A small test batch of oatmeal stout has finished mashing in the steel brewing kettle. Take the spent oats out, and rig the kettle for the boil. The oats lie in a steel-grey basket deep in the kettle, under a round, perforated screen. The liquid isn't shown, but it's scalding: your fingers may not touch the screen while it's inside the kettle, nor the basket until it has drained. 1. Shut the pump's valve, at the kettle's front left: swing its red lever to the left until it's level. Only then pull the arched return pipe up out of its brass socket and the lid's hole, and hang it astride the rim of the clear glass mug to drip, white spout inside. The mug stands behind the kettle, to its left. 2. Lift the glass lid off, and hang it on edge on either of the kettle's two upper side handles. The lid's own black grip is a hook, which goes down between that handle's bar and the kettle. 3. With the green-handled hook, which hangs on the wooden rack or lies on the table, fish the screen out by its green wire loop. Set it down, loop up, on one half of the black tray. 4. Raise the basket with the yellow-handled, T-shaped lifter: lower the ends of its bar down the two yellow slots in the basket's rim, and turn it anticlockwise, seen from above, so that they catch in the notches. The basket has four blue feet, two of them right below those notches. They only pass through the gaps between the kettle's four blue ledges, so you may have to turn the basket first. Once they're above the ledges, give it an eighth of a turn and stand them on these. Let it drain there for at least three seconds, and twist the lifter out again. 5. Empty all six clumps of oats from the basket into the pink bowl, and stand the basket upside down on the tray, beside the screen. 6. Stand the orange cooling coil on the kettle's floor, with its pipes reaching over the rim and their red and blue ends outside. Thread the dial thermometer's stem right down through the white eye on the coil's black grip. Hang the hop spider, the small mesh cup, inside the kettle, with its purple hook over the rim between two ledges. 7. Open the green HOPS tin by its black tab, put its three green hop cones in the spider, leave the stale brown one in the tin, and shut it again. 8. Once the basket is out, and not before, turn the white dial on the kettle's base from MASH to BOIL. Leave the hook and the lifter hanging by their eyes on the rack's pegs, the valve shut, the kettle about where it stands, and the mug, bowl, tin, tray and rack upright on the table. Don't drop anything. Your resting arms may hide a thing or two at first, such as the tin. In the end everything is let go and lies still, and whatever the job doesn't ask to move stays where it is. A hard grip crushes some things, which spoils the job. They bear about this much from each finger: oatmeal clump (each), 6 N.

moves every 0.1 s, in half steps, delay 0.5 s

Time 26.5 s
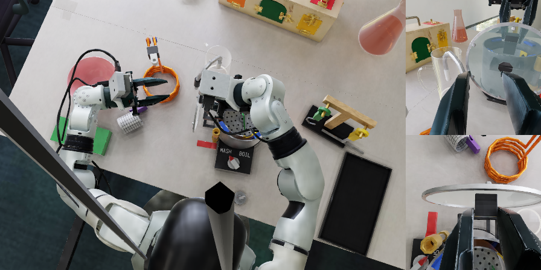C579 R499697304436576513520500598018e546668257 L480696312599501517517500401029e431696258

R499522498
R499524498
R499526498
R497524499
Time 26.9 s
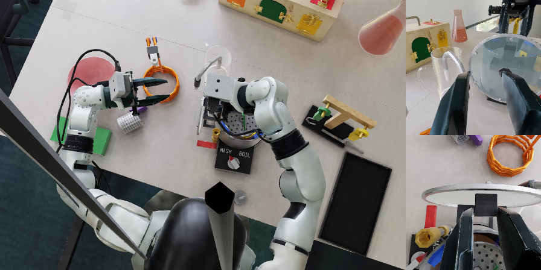C579 R501701304436576511519502598018e547670257 L480696312599501517517500401029e431696258

R497518499
R497512499
R499510498
R499508498
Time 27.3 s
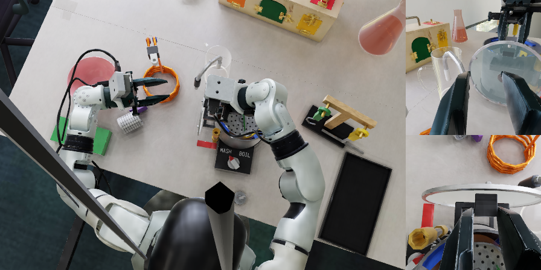C579 R502703304436576511520502598018e547671257 L480696312599501517517500401029e431696258

R499508498
R499508498
R499508498
R499504498
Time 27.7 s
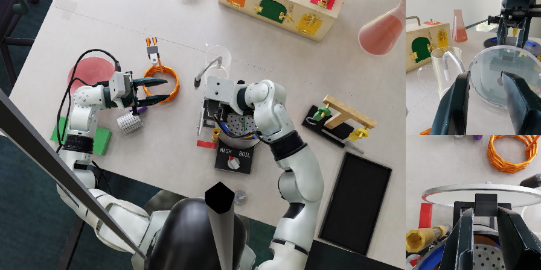C579 R501705304436576511519501598018e547672256 L480696312599501517517500401029e431696258

hold
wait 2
R498506501
R500512500
R500512500
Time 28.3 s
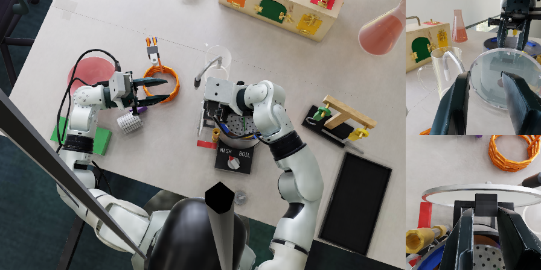C579 R501706304437577511519502598018e547673256 L480696312599501517517500401029e431696258

R503508501500502500514
R503508501500502500513
R502508499498502501511
R504508498
R504508498
R504506498
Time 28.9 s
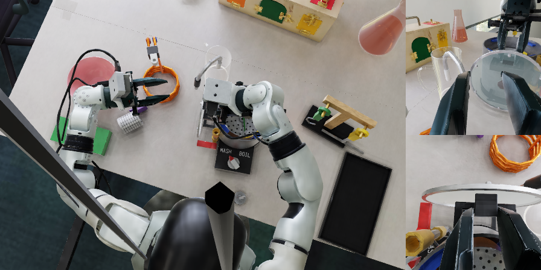C579 R501707304437577511518501598018e547673256 L480696312599501517517500401029e431696258

R504506498
R504506498
R504506498
R504506498
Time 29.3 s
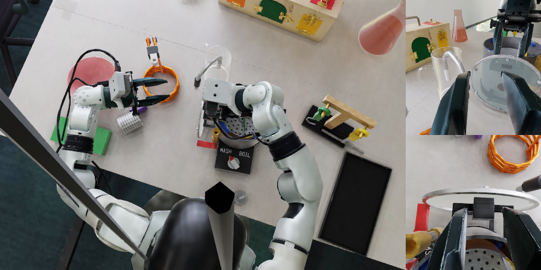C579 R501707304436576512518500598030e547673256 L480696312599501517517500401029e431696258

R504506498
R504506498
R504506498
R504506498
R504506498
R504506498
R504506498
R504506498
R504506498
R504506498
R516490496
R530474494
R555464491500504500500
R571458493504508500500
R598462486510512503500
R608464478512512508500
R617466465517516510500
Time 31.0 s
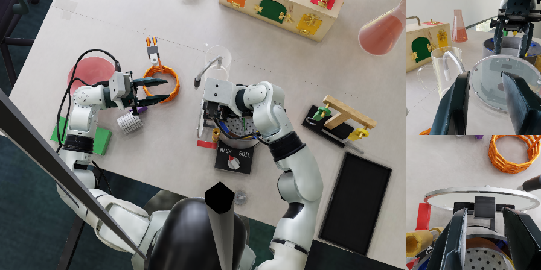C579 R502706304436576511518501598030e548673256 L480696312599501517517500401029e431696258

R617466459520518511500
R612470447522526512500
R605472444525532514500
R588476447525544514500e546494375
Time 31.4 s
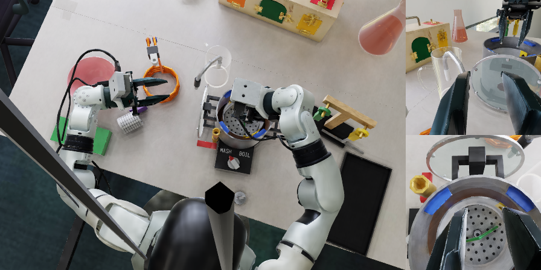C579 R518703302438577516527501596030e558672250 L480696312599501517517500401029e431696258

R574474454528552515500e529486376
R550474473526556515500
R533474491525558514500
R520472511522560512500
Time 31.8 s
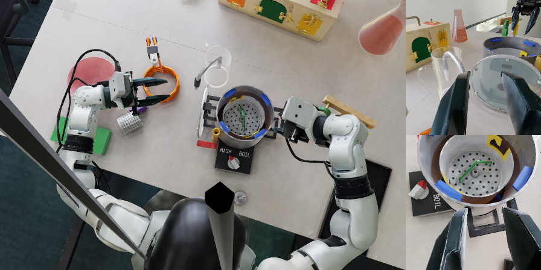C579 R545703291440572534547498588030e572674231 L480696312599501517517500401029e431696258

R518476517520562511500
R512482525517562510500
R516486528515564509500
R517492532513566510500
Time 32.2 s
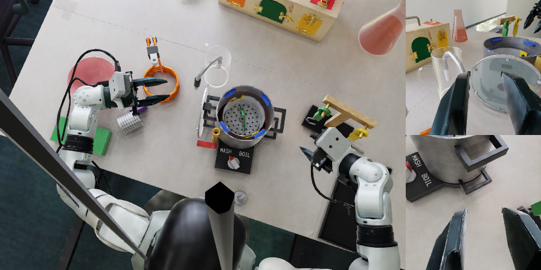C579 R557704284450566556572496569030e577674213 L480696312599501517517500401029e431696258

R518500529511568511500
R517502525509556507500
R513500521506544504500e489544526
R512494519504538500500
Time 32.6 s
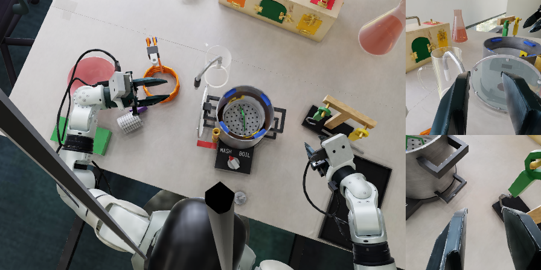C579 R561704287472558576593497537030e576675206 L480696312599501517517500401029e431696258

R509496518505534502500
R512494523504548500500
R510500529505558502500
R505500524503552503500
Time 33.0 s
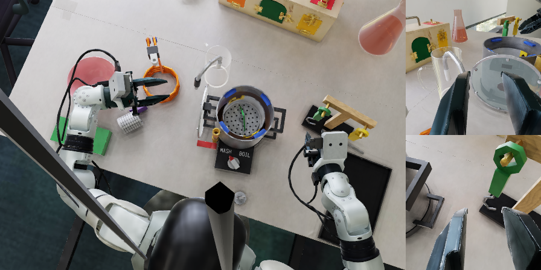C579 R565706292499554584600501500030e575683209 L480696312599501517517500401029e431696258

R510502513501542502500
R509496507502524499500
R504492505503510501500
R505490502
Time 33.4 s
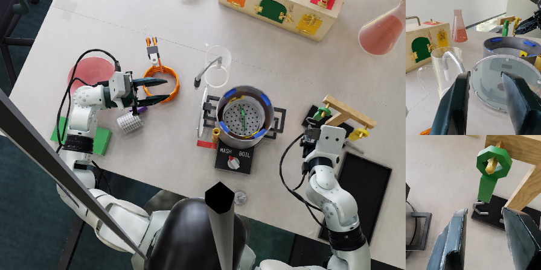C579 R566707296520553582597502476030e572689215 L480696312599501517517500401029e431696258

R502488504
R502486504
R502486504
R502488504
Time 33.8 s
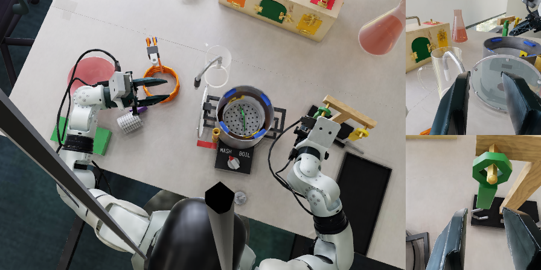C579 R567709298536554576590502456030e568694223 L480696312599501517517500401029e431696258

R501492502
R501494502
hold
hold
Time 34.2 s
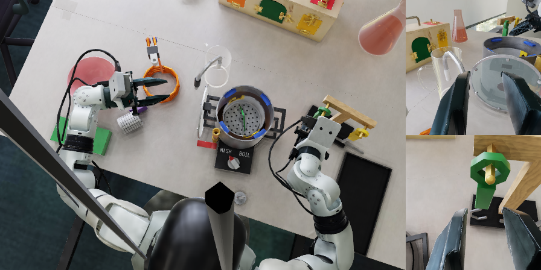C579 R568708298537554576589502455030e568694223 L480696312599501517517500401029e431696258

hold
hold
R505506513
R511512521501500497500
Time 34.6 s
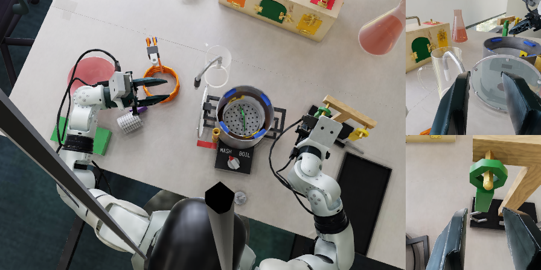C579 R568707298537553576589503455030e568694223 L480696312599501517517500401029e431696258

R515518526
R511516517
R508514514
R507514512
R506514515
R506514515
R505512513
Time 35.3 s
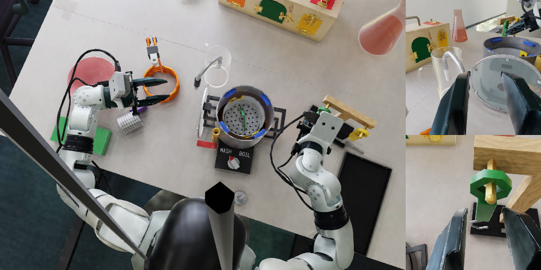C579 R569708302537552577589503455030e568694225 L480696312599501517517500401029e431696258

R503510507
R502506504
R499504503499500498470
R499504503499500498470
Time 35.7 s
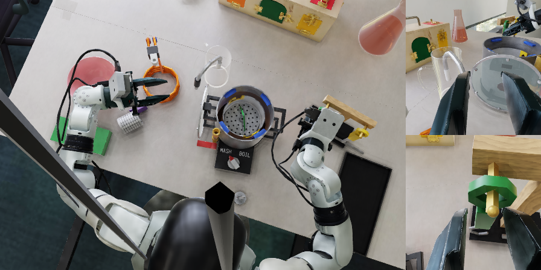C579 R570710304537552577589503455030e567694226 L480696312599501517517500401029e431696258

R501504502499500498483
R498504501500500500485
R498502501498500501485
R498502501498500501485
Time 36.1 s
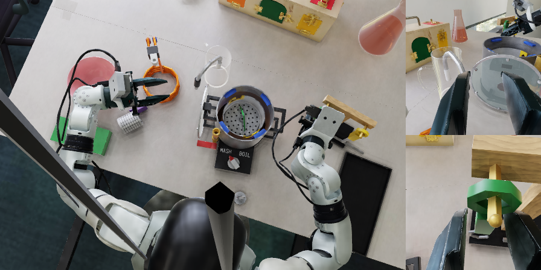C579 R571711305537552577589502455024e567694226 L480696312599501517517500401029e431696258

R497498499
R497492499
R497492499
R498494501
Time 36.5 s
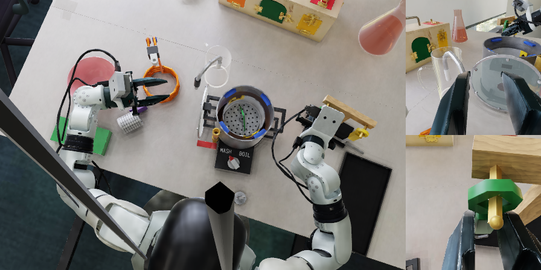C579 R571711305538552577589502455016e567694227 L480696312599501517517500401029e431696258

R500494500
R500494500
R500494500
R500494500
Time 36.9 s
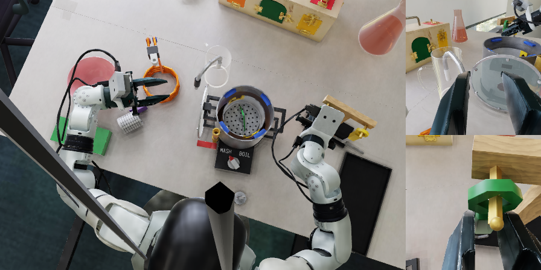C579 R571711305538552576589501454016e567694227 L480696312599501517517500401029e431696258

R500494500
R500496500
hold
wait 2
R502498499
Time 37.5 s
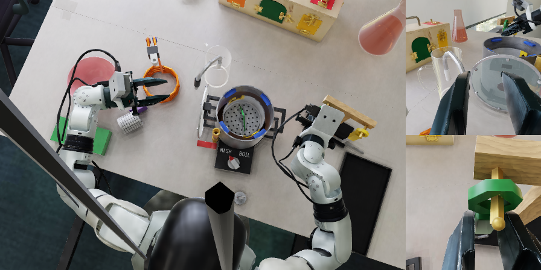C579 R571711305538553576589502455016e567694227 L480696312599501517517500401029e431696258

R502494499
R502496499
hold
R497500493
R493502488
R489502483
R490506480
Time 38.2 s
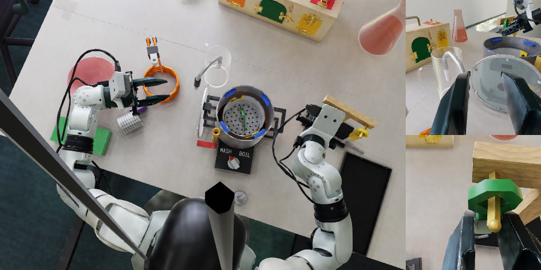C579 R571710305538552576589502455016e567693227 L480696312599501517517500401029e431696258

R490504480
R491504482
R492504486
R492506486
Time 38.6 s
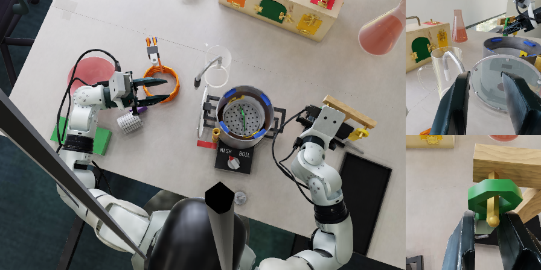C579 R570709304538552577589502455016e567694226 L480696312599501517517500401029e431696258

R492506486
R491506484
R495504489
R497504493
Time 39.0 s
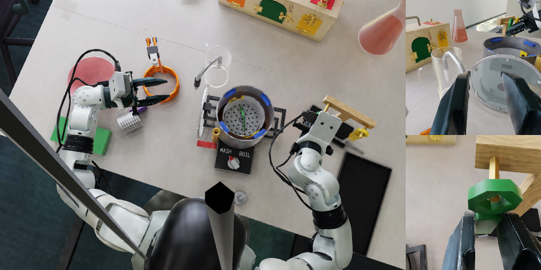C579 R569709301538552577589502455016e567694225 L480696312599501517517500401029e431696258

R500504496
R500506496
R501508497
R501508497
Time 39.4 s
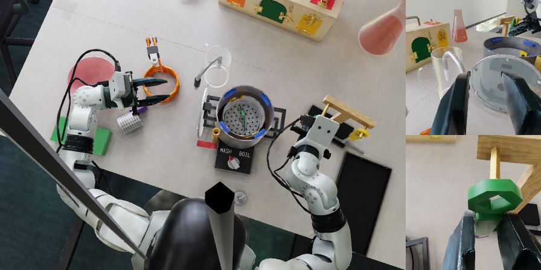C579 R567709299538552577589502455016e567695223 L480696312599501517517500401029e431696258

R499506498
R499504498
hold
hold
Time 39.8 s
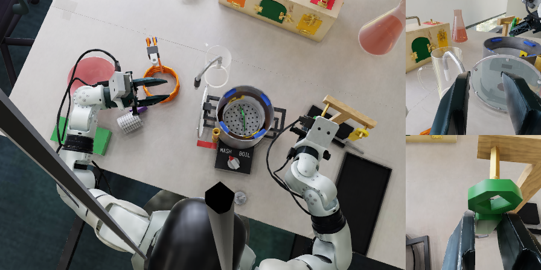C579 R567709299538551577589502455016e567695223 L480696312599501517517500401029e431696258

R488502492497488499490
R478502483495478498490
R464482476495458493490
R455464475497446493490
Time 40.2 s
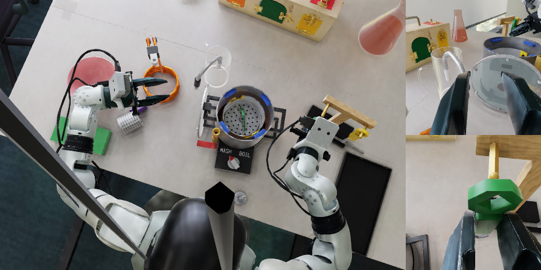C579 R567709298538552577589502455016e568695222 L480696312599501517517500401029e431696258

R457426485501438491490
R458400498504434490490
R458378509507434491490
R456380509507438495490
R440406512503442501490
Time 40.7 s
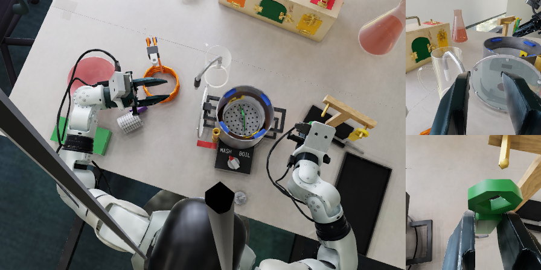C579 R563707295525553581596498472016e571690219 L480696312599501517517500401029e431696258

R423428512500442504490
R400466515493440505490
R386492517489440505490
R388520516486446503490
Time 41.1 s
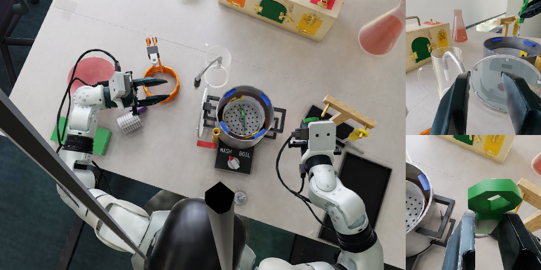C579 R555690296497549587599492508016e575680219 L480696312599501517517500401029e431696258

R397532512486452502490
R424530510489464500490
R445520509494474500490
R475510508498488501490
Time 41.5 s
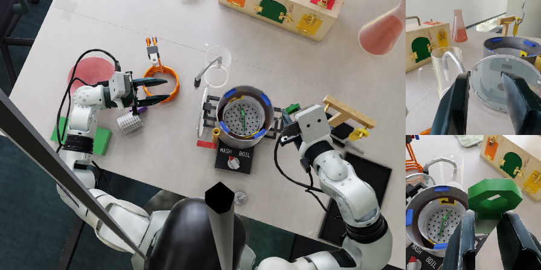C579 R538677298463547580589494545016e574672228 L480696312599501517517500401029e431696258

R490500506
R500494506
R502494504
R502494506
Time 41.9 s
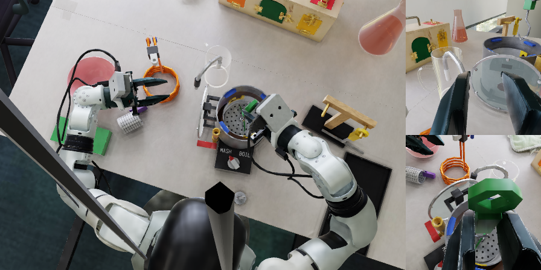C579 R519682298441552562572500569016e570672238 L480696312599501517517500401029e431696258

R502494504
R502494504
R501494502
R501496502
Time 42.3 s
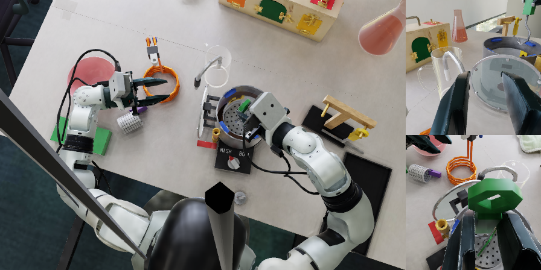C579 R517683299439552559570501572016e569673239 L480696312599501517517500401029e431696258

hold
hold
hold
R498528501500506500490
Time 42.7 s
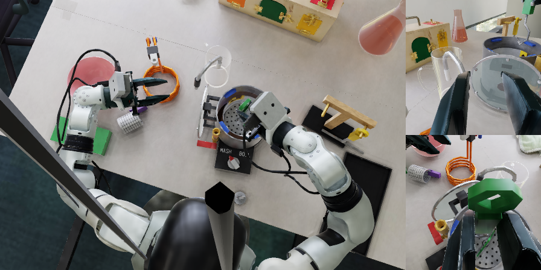C579 R517683299439552559570500572016e569673239 L480696312599501517517500401029e431696258

R498560501500510500490
R497552499500508500490
R497552499
R498562501
R501556502
R502530506
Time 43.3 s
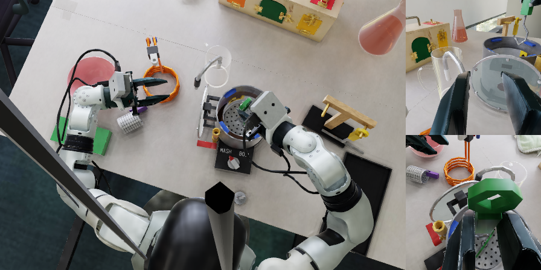C579 R517685299440552561571501570016e569674239 L480696312599501517517500401029e431696258

R513508516
R528506525
R524498521
R515492511
